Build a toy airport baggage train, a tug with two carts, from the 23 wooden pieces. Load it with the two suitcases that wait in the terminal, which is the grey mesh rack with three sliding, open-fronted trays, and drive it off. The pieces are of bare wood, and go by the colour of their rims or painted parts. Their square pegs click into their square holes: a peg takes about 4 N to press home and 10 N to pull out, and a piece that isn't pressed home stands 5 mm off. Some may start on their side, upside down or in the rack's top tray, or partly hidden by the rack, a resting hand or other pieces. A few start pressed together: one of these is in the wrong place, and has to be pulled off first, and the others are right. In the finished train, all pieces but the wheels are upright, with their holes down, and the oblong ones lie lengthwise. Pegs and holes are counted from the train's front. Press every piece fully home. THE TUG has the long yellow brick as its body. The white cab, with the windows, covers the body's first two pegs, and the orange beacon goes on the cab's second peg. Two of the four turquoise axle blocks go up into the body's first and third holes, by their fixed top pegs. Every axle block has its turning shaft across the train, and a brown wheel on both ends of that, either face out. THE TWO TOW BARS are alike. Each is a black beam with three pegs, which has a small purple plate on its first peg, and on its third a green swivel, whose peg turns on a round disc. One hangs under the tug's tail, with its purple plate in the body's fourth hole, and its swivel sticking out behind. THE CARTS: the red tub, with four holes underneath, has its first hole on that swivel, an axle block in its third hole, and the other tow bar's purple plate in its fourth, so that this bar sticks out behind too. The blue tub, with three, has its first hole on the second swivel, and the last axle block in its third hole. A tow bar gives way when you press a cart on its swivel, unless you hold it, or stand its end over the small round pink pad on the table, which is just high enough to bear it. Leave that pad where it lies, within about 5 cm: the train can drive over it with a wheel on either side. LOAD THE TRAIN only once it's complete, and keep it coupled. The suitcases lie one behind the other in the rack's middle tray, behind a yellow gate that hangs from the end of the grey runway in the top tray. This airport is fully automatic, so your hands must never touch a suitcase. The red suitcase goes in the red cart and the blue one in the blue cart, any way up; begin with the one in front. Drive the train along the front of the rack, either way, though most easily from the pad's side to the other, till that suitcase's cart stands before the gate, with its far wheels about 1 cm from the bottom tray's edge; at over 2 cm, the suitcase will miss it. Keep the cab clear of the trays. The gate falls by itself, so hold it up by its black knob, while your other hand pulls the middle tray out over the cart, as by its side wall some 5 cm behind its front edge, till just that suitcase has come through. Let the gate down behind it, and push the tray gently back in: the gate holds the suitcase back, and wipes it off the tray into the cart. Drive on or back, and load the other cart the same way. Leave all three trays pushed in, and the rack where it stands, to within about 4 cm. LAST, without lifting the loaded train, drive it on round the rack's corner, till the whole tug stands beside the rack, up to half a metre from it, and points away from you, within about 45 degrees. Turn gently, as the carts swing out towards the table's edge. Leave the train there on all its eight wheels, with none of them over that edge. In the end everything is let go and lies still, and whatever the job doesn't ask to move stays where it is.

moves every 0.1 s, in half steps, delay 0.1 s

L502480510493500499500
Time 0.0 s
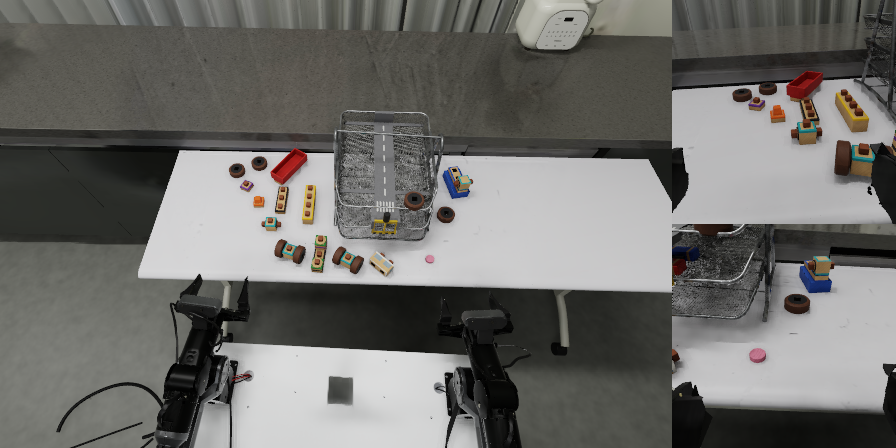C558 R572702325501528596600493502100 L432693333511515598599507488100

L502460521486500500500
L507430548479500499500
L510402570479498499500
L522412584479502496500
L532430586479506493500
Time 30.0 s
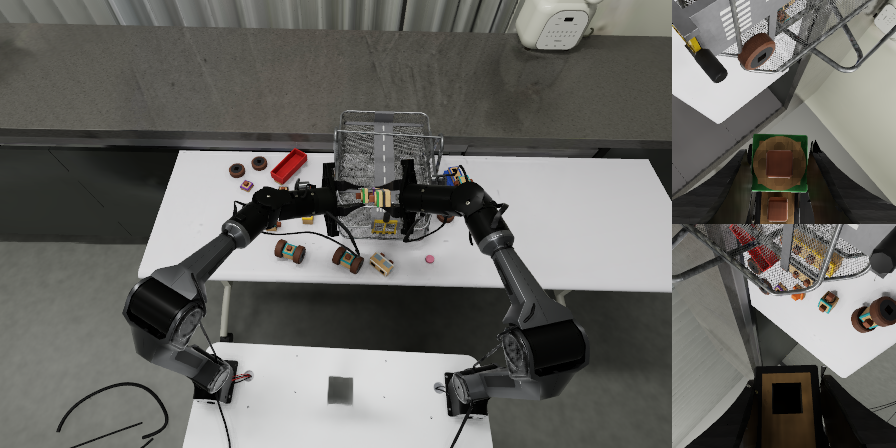C558 R522666371434556551503570428031 L510664371585535540493432573030

R522494515508510486490 L478514518502492507490
R509488508507512496490 L492512503
R506484508507514504490 L493512502
R507484507506506506490 L493510502
R509488505504500504490 L493512502
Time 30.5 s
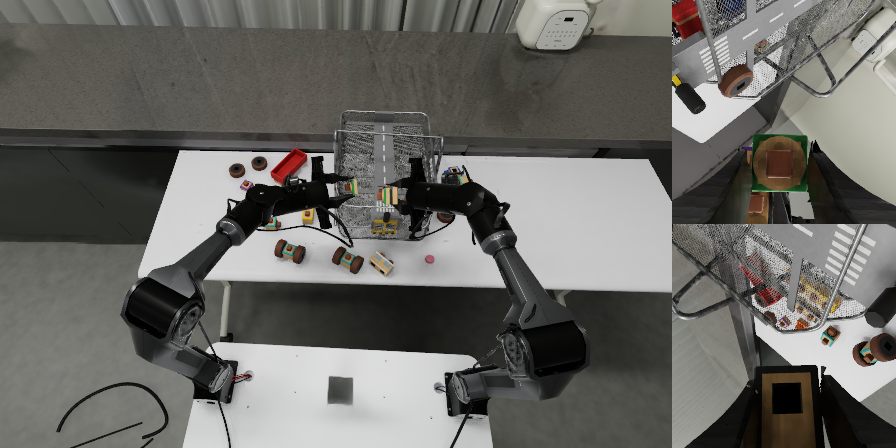C558 R526668374442559556503571429031 L506665376582535546490431572030

R509488505 L493510502
R507490504 L493510502
R507492504 L493512502
R507492504 L493512502
R507492504 L493510502
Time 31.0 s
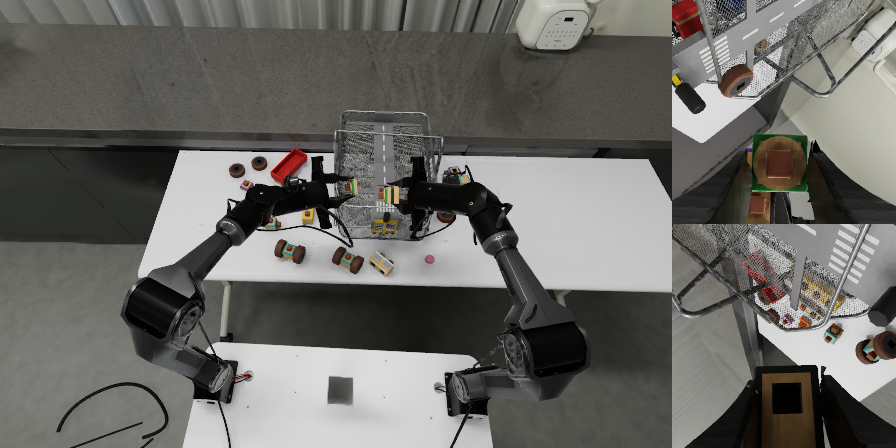C558 R527667374441558556503571430031 L506665376582535546490431572030

R504492504 L493510502
R504492504 L493512502
R504492504 L493512502
R504492504 L493512502
R504492504 L493512502
R503492503 L493512502
R503492503 L493510502
R503494503 L496510502
R503492503 L497508500
R503492503 L497506500
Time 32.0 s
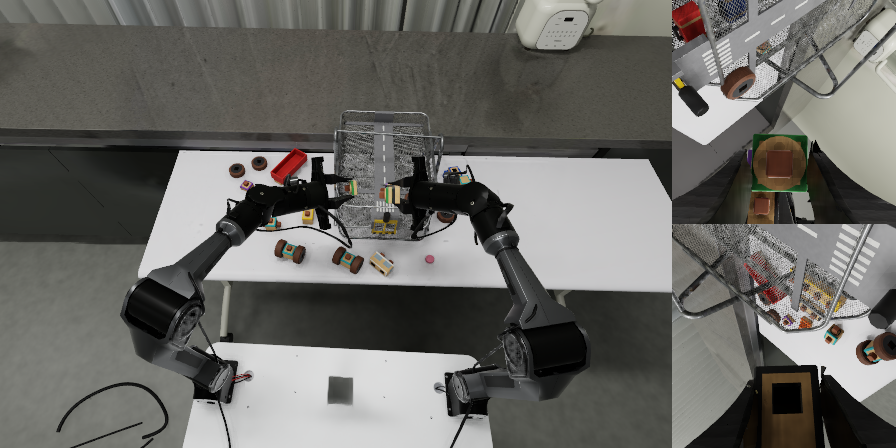C558 R527667374441558556503571430031 L506665376581536546491431571030

R501494501 L497506500
R501494501 L499506501
R501494501 L499506501
R500494503 L499506501
R500494503 L499506501
R501494501 L499506501
R501494501 L499506501
R501494501 L499506501
R501494501 L499504501
R501494501
R501494501
R501494501 L491504495503504508490
R501496501 L481504488507508515490
L467508482512514528490
L457508478514518535490
L456520491514520538490
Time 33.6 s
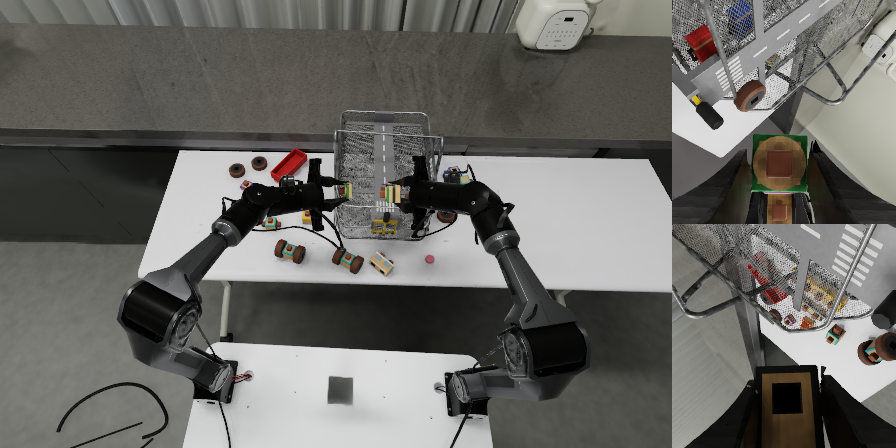C558 R527666374441557557503572430031 L502667374579543544502427568030

L455528507515518539490
L452536521517518541490
L451544531517518541490
L453550535517518541490
L453554538515518542490
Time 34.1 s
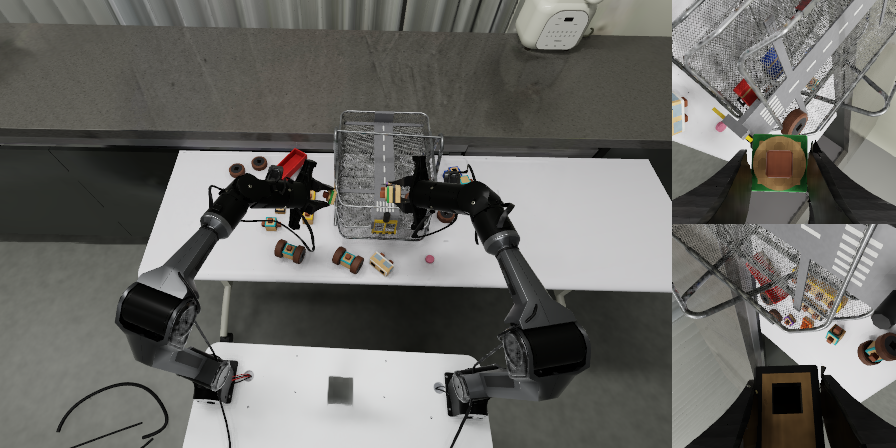C558 R527666374441557557503572430031 L493672375571559539531424557030

L454552539517518543490
L453552541518518542490
L451550539518518542490
L450550541518518542490
L450548541518518542490
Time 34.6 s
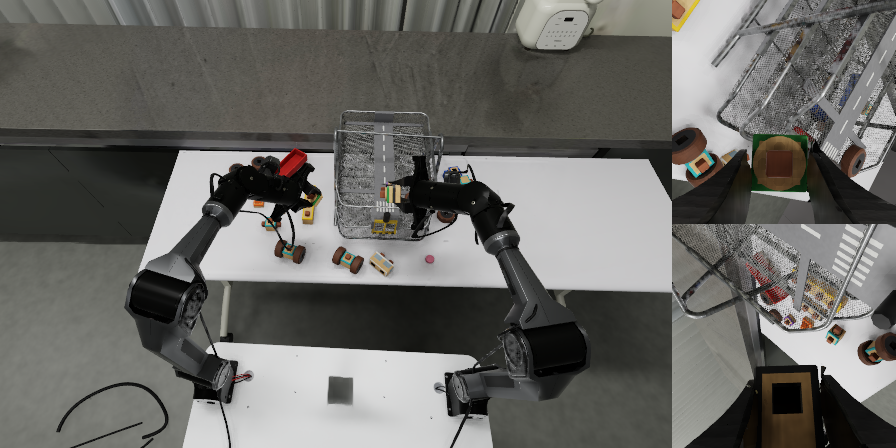C558 R527666374441557557502572430031 L483681381557573537559432543030

L449548542519518543490
L449548542519518543490
L447546544519518543490
L446544545522518543490
L445542549525518543490
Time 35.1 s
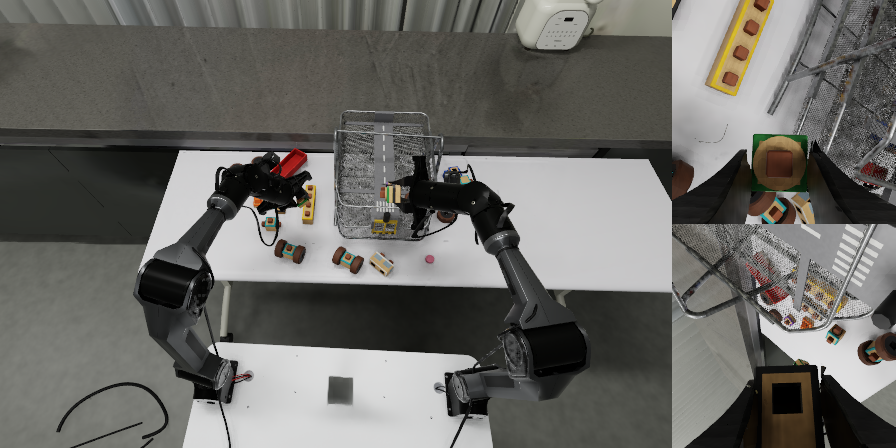C558 R527666374441557557502572430031 L474691386541583537581448527030

L445542552525518543490
L445542552527518545490
L443544554525518546490
L443544557527520545490
L452542562525518540490
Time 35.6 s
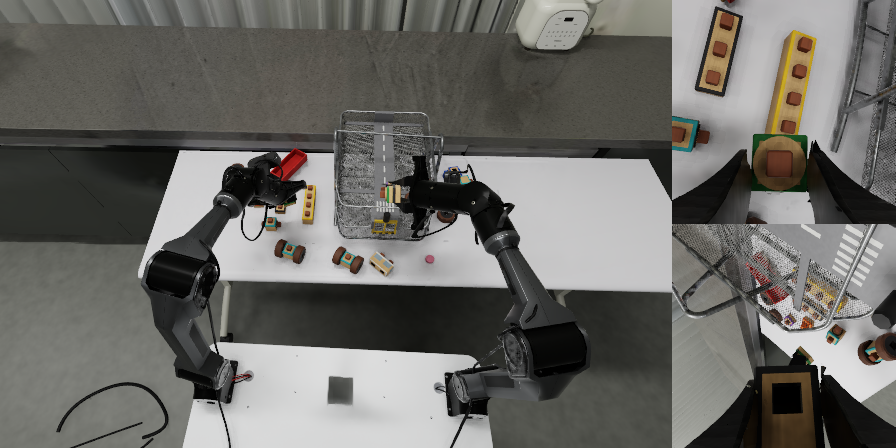C558 R527666374441557557502572430031 L464699393523588543595470510030

L459538566522516535490
L465532563522512529490
L472520559522512524490
L480504547520508516490
L484498543519508515490
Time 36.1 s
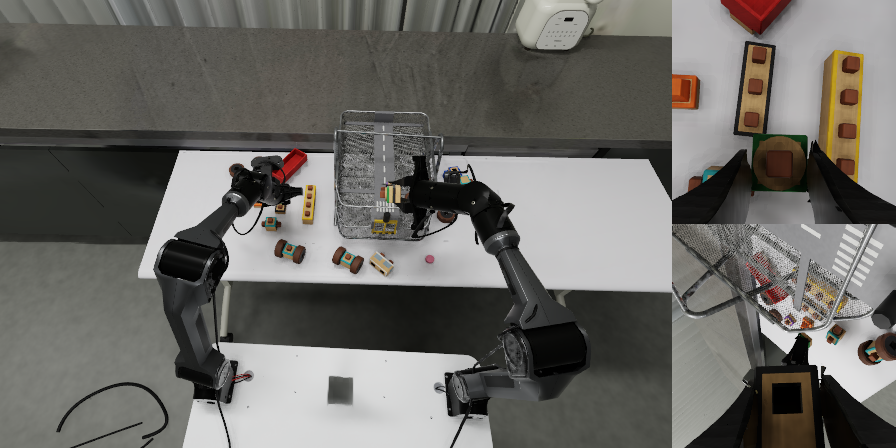C558 R527666374441557557502572430031 L458709400511588547599487500030

L485498541517508514490
L488498541516508512490
L488496538517508511490
L488494538517508511490
L488494538517508511490
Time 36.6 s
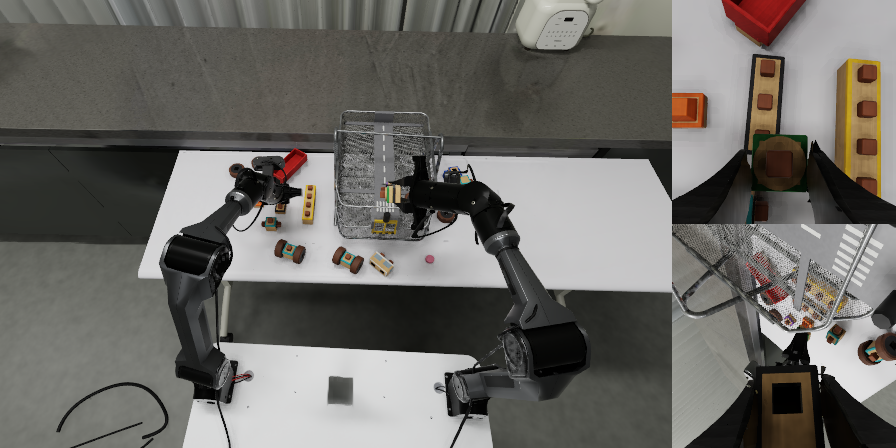C558 R527666374441557557502572430031 L457712404508587548600493497030

L488494536517508511490
L491490533517508511490
L492484528516508510490
L495482526514506508490
L496482524514506505490
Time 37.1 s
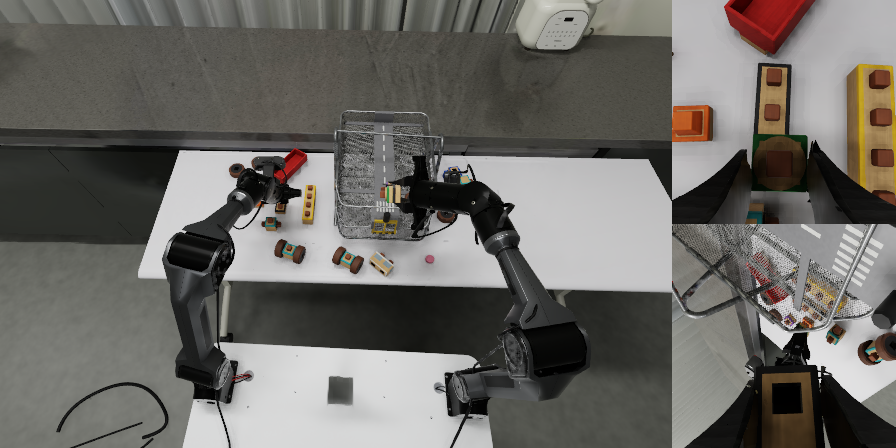C558 R527666374441557557502572430031 L455714406506587550600496495030

L495482523513506504490
L496482521513506504490
L496482521513504504490
L498482523513504504490
L498482523513504504490
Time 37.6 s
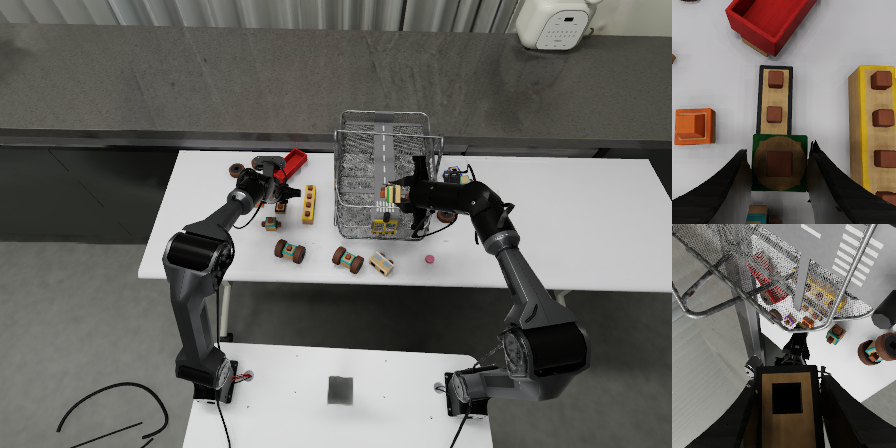C558 R527666374441557557502572430031 L455714406505586550600497494030

L498482520513504504490
L498484520513504504490
L498484520513504504490
L498482520513504504490
L498482520513504504490
L498484520513504504490
L498484520513504504490
L498482520513504504490
L498482520513504504490
L498484520513504504490
L498484520513504504490
L498484520513504504490
L498482520513504504490
L498482520513504504490
L499486516511502503490
L499486516510502501490
